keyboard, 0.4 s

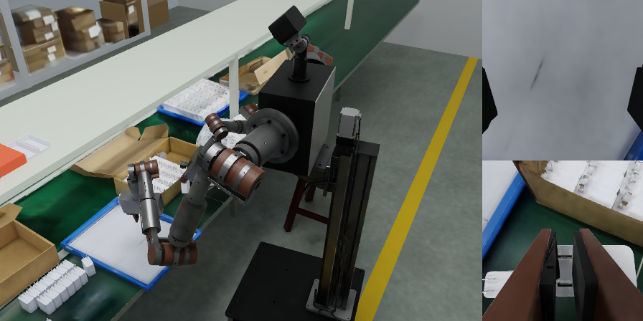R -242 1133 1519, -58 81 5, 9 1 100, 7. L -360 1150 1287, 2 97 26, 100 0 -10, 70. Base. Camera 1286, 0 56 83, 100 0 0

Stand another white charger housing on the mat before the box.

R> d4 f67 s3 l1 x7 L> x1
